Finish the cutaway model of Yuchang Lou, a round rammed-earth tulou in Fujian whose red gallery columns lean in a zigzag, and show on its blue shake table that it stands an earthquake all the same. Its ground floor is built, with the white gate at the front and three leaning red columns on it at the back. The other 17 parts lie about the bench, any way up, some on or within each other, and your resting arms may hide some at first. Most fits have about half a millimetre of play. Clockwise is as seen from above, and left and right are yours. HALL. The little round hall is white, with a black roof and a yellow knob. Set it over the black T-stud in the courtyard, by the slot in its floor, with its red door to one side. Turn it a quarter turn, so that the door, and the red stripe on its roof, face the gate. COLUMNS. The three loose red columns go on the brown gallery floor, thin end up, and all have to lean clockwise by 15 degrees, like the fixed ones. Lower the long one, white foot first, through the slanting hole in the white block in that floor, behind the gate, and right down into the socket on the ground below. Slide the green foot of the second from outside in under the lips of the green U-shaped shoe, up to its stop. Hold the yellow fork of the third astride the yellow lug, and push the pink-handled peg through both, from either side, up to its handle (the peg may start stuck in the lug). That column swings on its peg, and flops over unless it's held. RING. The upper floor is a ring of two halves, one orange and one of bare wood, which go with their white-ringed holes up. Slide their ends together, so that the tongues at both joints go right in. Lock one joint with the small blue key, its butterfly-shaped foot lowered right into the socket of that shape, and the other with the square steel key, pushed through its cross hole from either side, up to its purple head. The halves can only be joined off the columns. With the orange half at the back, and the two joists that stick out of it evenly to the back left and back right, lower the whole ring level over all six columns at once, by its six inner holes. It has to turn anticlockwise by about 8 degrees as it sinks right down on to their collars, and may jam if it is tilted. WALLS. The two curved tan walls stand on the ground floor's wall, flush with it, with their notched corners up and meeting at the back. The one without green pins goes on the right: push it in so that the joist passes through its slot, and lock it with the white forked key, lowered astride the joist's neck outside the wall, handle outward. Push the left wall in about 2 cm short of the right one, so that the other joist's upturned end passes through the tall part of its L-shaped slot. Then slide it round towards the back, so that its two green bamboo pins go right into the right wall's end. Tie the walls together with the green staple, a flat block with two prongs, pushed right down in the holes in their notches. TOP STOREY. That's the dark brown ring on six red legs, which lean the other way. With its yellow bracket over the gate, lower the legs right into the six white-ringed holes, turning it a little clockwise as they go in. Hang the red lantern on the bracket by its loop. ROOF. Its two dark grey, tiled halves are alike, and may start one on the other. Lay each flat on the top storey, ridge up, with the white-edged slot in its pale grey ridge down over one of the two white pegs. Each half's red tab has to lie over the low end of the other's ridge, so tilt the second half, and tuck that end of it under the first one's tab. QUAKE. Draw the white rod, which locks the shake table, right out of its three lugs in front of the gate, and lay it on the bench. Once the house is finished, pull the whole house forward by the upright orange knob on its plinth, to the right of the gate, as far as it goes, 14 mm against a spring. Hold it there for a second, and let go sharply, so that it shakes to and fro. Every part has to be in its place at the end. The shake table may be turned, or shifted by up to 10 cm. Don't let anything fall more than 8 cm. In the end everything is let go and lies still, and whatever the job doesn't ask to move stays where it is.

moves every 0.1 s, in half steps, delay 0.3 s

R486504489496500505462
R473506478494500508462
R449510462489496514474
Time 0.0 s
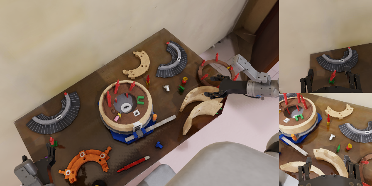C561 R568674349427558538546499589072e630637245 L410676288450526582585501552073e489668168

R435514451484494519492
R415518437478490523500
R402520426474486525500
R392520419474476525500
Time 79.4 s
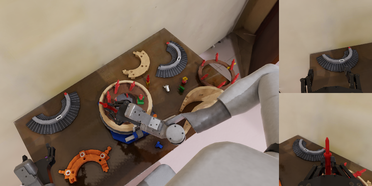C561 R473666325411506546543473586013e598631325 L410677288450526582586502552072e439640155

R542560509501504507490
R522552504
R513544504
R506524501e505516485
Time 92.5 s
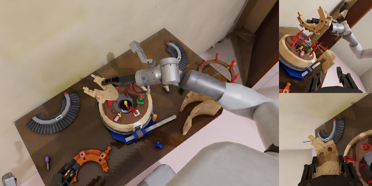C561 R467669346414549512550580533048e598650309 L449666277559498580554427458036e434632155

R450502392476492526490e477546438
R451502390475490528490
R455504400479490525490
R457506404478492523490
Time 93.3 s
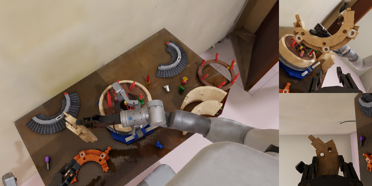C561 R447668305401513490512599510048e591664290 L449666277560498580554427458036e434632155

R492504480496498505490e490508480
R497504492
hold
hold
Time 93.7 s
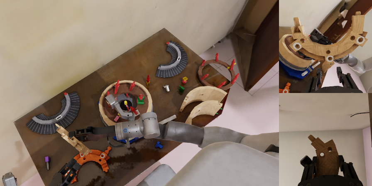C561 R443668295401503486503600502048e587666285 L449666277560498580554427458036e434632155

hold
L508496511
L516492521499500497500
L524490529
L526494533
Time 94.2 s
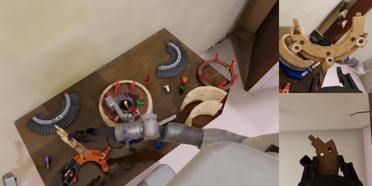C561 R443668295401503486503600502048e587667284 L450666277559498580554427458036e434633155

L522496528
L516496521
L506498510
hold
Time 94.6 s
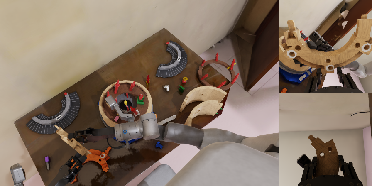C561 R443668295401503486503600502048e587667284 L454665283559498580553426459036e435636157

L501500498500500500474
L501500498500500500474
L500500500500500500484
L500500500500500500489
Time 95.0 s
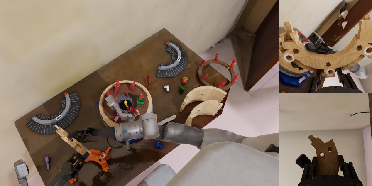C561 R443668295401503486503600502048e587667284 L455665285559498580553426459032e435638159

L500500500500500500489
L500500500500500500489
hold
hold
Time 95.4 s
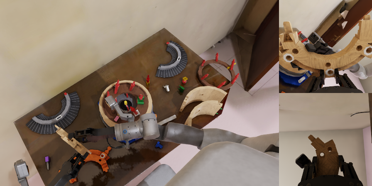C561 R443668295401503486503600502048e587667284 L455665285559498580553426459022e435638159

hold
hold
R500502500500500500516
R500500500500500500516
R500500500500500500512
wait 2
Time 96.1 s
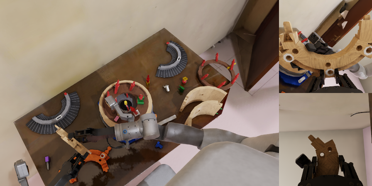C561 R443668295401503486503600502055e587667284 L455665285559498580553426459022e435638159

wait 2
R510500503
R521500503
R535498506
R544496506
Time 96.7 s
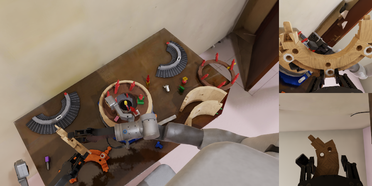C561 R443668295401503486503600502061e587667284 L455665285559498580553426459022e435638159

R545498508
R541498507
R522498504
R508498502
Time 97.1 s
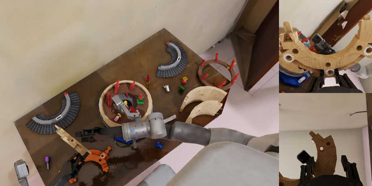C561 R450668296401503486503600502061e593665284 L455665285559498580553426459022e435638159

hold
hold
hold
R519496502500500500487
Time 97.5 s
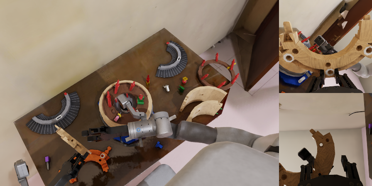C561 R454668296401504486503600502061e597664284 L455665285559498580553426459022e435638159

R536494504501498498487
R560512505510494489491 L499498515
R574528507517492479500 L499496530
R591556509528486465500 L499492524
R600572508537480456500 L502490510
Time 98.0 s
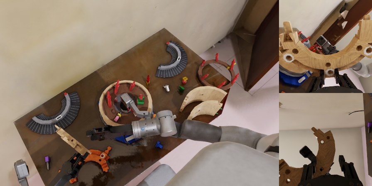C561 R459668297401505485505600504050e602661285 L456665285560498580553426459022e435638159

R601582511545476444500 L496490494501498498490
R597582511550472438500e528448549 L492488485499496497490
R588570511551470440500e504466546 L470482497495492493490
R581564512553470441500 L455472514493488488490
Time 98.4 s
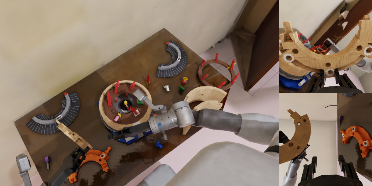C561 R478681298409536478530592527050e615651292 L456664288559498580553426459022e435640161

R582566510550472442500 L439460535490486484490
R581564508547472445500 L428454548486484482490
R574562507538476454500 L439454557485486484490
R564556504531480464500 L456462559484488483490
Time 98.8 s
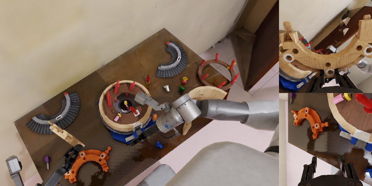C561 R498698301442580484556553564050e616644302 L450659289554497584549420466022e434638160

R558550504524486469500 L481476558479494488490
R548542501518488477500e489492519 L499488553475498492490
R536532504512492484500e493484523 L522508546472502498490
R530526506511494487500 L536524540470506503490e492516549
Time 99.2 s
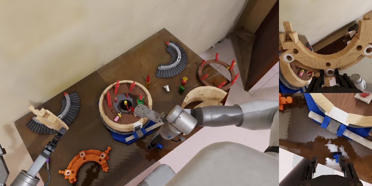C561 R514711303473596502555515582050e612644305 L439653301546503589541410482022e432640166

R513514504505498494500 L555548524463510511490
R505506503 L563562513461512517490
Re494484522 L563576493459514520490
Re492480525 L561584479460512523490
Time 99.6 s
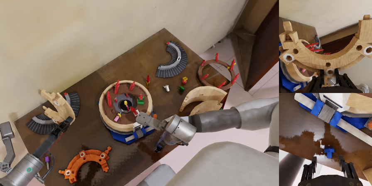C561 R520717303483598508551502586050e611643308 L444658309547524585540409503022e430643175

R501500507 L551586463464512525490
L545586453464512525490
L533582440465510526490
L529580434467510526490
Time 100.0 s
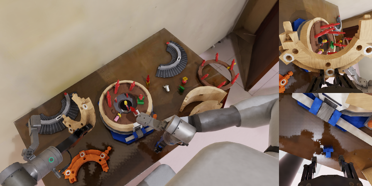C561 R521717303483598509551501586050e610641310 L456676306547555569555421526022e428643181

Re492484521 L519576423467510526490
Re492482521 L513572418467510526490
L504566413469510527490
L502562408469510527490
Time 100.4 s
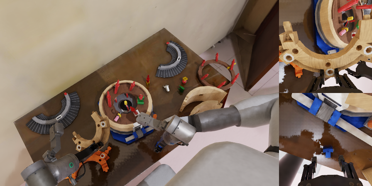C561 R521717303483598509552501586050e610641311 L462694293538579549571441540022e427642183

L498556403469508527490
L497552401472508526490
Re493488514 L494546402473508523490
Re492486516 L491542403473508523490
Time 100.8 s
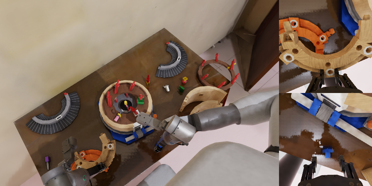C561 R521717303483598509552501586050e609639313 L462707274522594526583468546022e427641181

L488534419477506520490e487480494
L494530430482506514490e485476499
L488530456489504510490
L492536474492502507490
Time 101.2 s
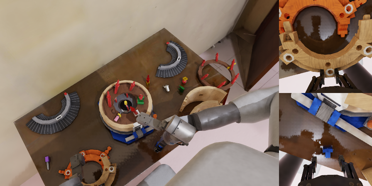C561 R521717303484598509552501586050e609638314 L460717255506600507589491545022e427640179

L496538489
Re493488514 L503538495e493494514
Re494490513 L501522498e489488513
L493506501
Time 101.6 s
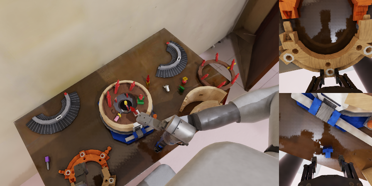C561 R521717303484598509552501586050e609637315 L458723247499600500590501543022e426638179

L495500502
hold
hold
hold
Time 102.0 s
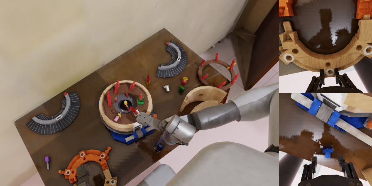C561 R521717303483598509552501586050e608636316 L459727247500600499590501543022e425638181

hold
hold
L500502500
L502504501
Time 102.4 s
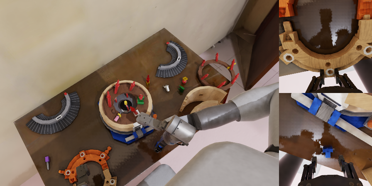C561 R521718303484598509552501586050e608636316 L459727247500600499590501543022e425638181

L501504503
L502504505e490488511
L499504506e489484514
L497502507
L494502508
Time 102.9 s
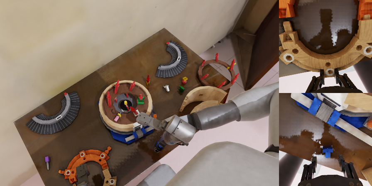C561 R521717303484598509552501586050e608636316 L459727247499600499590501543022e425638181

L493502510
L493502510
L493502510e490486515
L493502510e488482516
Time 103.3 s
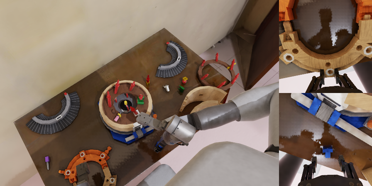C561 R521717303484598509552501586050e608636316 L458727248500600499590501543022e423636184

L493502510
L493502510
L493502510
L493502510
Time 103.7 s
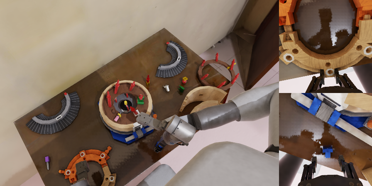C561 R521717303484598509552501586050e608636316 L458727250500600499590500543022e422634186

L493502510e492486512
L493502510e491484514
L491502509
L494502508
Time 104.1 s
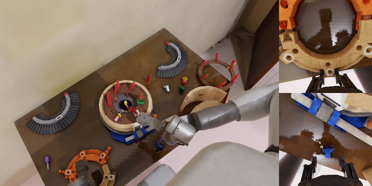C561 R521717303484598509552501586050e608636316 L457727252500600499590500543022e422634188

L495502506
L496502505
L496502503e496492505
L496502503e496492505
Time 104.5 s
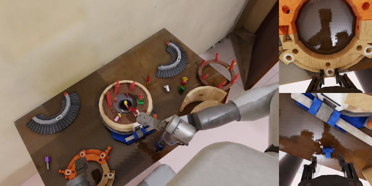C561 R521717303484598509552501586050e608636316 L456727253500600499590500543022e421632190

L495502502
L496502500
L497502501
hold
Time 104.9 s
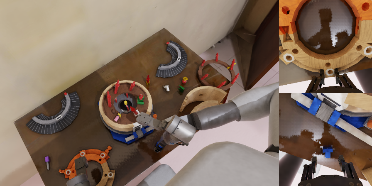C561 R521717303484598509552501586050e608636316 L456727253500600499590500543022e420632191

L496502500
L496502500
L497502501
hold
L496502500
L496502500
R496512503 L497502501
R494526504501498498500
R493538505 L496502500
R494542504 L496502500
R496534503 L497502501
R501528498
